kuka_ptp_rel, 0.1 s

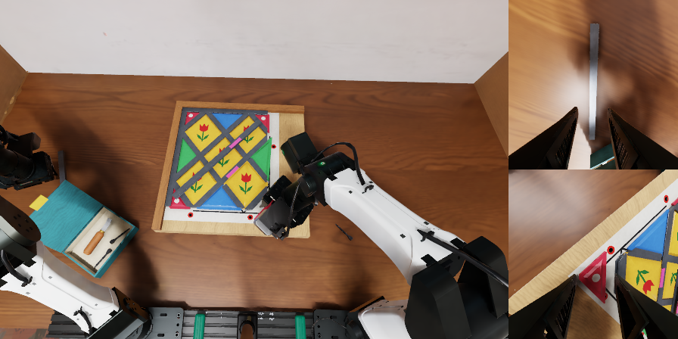R joints 28 92 62 -50 -25 -114, 248 -52 99, -6 44 -89, 62 71 32, 50. L joints 41 119 93 -55 5 21, 335 533 79, 17 7 -98, 36 -93 0, 38. Camera 48 -1 751, 43 -1 -90, 1 -100 2

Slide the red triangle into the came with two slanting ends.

R: PTP_REL {A1 0.01, A2 -0.03, A3 -0.03, A4 0.09, A5 -0.03, A6 0.15}
R: GRIP(49.9)
L: GRIP(38.5)
